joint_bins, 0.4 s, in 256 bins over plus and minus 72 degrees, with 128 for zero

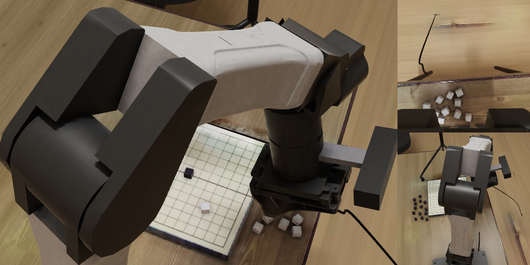R joints -22 101 69 -55 14 70, 281 -116 57, -6 -24 -97, -100 5 4, 17. Camera -99 -167 697, 56 22 -80, 36 -93 0

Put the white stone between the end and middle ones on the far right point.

129 131 123 135 129 131 59
